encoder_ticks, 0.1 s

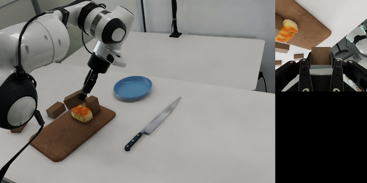R joints -30 27 31 -78 9 69 58, 523 28 208, -53 37 -77, -75 -62 22, 46. Camera -18 -619 738, 67 49 -56, 51 -85 -12
1702,2355,2400,1158,2149,2829,2706,46

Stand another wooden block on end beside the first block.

1807,2346,2387,1220,2048,2862,2899,6
